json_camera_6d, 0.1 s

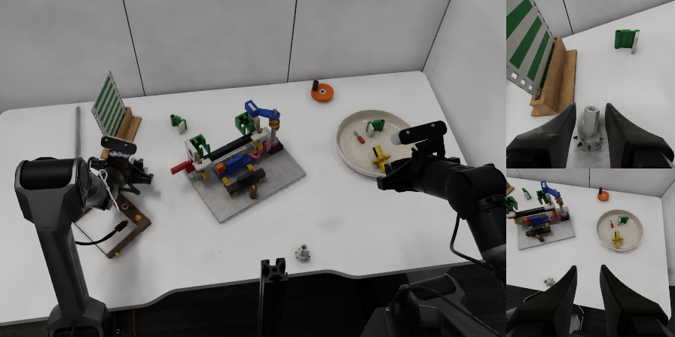R 260 -3 904, -23 -14 96, 95 -24 19, 26. L -296 -19 1232, 10 -33 94, 96 27 -1, 32. Camera 1039, 0 -57 -82
{"right": {"position": [0.260, -0.003, 0.904], "rotation": [-0.203, -0.961, -0.186, 0.952, -0.238, 0.190], "gripper": 0.026}, "left": {"position": [-0.296, -0.019, 1.232], "rotation": [0.252, -0.905, -0.342, 0.962, 0.272, -0.011], "gripper": 0.032}}

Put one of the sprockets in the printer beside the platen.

{"right": {"position": [0.260, -0.003, 0.904], "rotation": [-0.203, -0.961, -0.186, 0.952, -0.238, 0.191], "gripper": 0.026}, "left": {"position": [-0.296, -0.019, 1.233], "rotation": [0.253, -0.905, -0.342, 0.962, 0.273, -0.011], "gripper": 0.029}}
